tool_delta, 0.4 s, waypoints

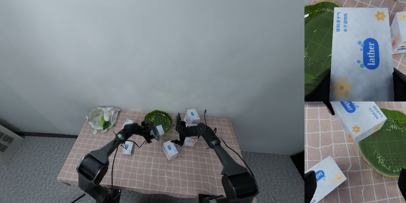R 146 763 376, -55 78 29, 22 -19 96, 99. L 3 795 396, 51 81 30, 33 14 -93, 56. Camera 962, 0 76 65, 100 -1 0

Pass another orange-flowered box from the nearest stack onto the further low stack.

R478444499477491551501 L436465462525498453460
